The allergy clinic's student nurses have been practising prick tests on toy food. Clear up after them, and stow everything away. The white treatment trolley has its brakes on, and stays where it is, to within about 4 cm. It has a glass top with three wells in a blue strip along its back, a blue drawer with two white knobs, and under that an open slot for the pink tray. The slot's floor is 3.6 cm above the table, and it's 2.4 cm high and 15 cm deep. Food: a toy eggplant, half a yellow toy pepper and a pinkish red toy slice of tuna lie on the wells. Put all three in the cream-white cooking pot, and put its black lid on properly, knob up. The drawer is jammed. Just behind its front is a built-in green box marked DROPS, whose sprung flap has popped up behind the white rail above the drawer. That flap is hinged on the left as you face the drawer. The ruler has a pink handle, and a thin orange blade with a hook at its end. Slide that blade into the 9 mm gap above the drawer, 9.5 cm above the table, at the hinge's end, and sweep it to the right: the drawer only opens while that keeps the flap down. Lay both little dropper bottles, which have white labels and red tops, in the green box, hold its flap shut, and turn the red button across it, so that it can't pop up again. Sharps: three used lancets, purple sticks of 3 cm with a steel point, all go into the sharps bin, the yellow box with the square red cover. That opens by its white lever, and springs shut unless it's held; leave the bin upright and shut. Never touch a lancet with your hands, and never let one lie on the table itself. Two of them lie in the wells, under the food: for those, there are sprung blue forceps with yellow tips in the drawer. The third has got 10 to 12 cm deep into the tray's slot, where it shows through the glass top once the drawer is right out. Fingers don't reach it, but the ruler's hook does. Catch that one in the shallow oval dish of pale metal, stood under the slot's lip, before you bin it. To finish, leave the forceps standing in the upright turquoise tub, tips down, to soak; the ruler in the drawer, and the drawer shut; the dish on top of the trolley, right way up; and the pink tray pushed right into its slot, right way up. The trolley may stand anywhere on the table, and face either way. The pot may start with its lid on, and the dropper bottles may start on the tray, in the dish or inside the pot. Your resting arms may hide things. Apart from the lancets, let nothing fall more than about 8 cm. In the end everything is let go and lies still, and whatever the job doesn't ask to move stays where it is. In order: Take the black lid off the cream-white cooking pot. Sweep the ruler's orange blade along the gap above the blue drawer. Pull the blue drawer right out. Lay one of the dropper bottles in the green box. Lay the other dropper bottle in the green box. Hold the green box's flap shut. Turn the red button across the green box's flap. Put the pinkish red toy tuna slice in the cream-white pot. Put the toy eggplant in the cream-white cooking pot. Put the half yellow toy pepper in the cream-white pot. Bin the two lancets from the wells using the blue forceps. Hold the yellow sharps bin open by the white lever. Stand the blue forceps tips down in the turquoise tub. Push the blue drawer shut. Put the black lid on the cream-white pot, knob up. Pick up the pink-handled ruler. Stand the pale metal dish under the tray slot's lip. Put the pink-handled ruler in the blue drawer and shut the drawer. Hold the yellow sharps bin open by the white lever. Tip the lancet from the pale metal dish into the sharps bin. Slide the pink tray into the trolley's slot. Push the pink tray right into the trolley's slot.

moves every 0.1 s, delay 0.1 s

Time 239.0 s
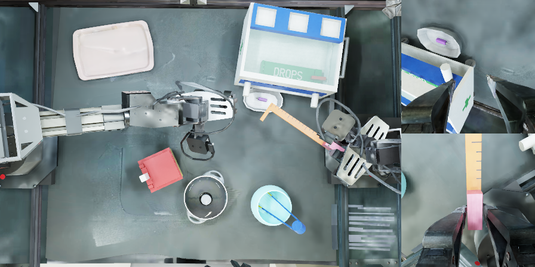C587 R584679251484598509557502582018 L523692283553581525415550516040

R509502514500490498490 L532506511
R508503514499491497490 L527512511
R507503515499490497490 L521518510
R505502515498490497490 L516522509
